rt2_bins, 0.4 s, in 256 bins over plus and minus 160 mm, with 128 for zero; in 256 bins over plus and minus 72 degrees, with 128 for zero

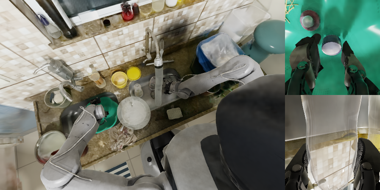R 503 -41 -15, 71 59 -39, -64 77 0, 67. L 423 405 -86, 13 7 -99, -7 -99 -8, 28. Camera 190 179 818, 28 -11 -95, -38 -92 0

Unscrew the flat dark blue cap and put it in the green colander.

0 128 128 128 128 128 128 200 128 128 128 128 128 128 255
